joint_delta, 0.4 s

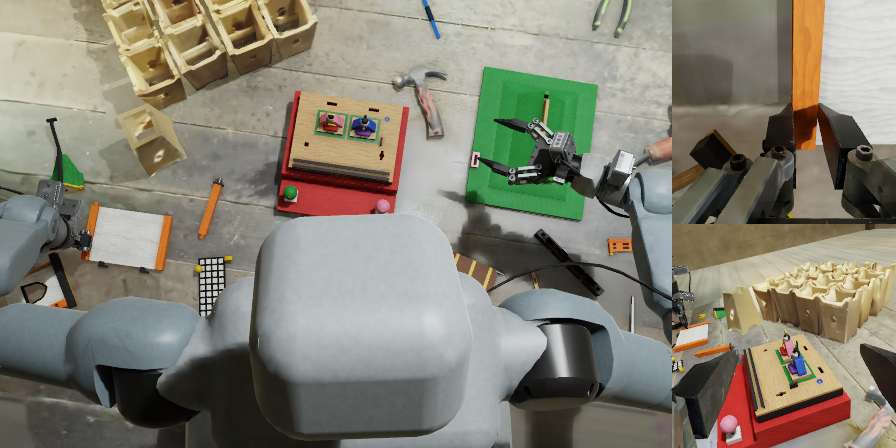R joints -77 38 21 75 48 23 -68, 369 -270 296, 43 88 -19, 89 -45 -9, 80. L joints 35 -21 55 -66 -76 30 9, 243 544 23, 0 -1 -100, -16 -99 1, 16. Camera 13 18 1544, 17 -1 -99, -3 -100 0

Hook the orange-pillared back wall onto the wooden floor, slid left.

R504501494507484501503460 L497514499478499501498484
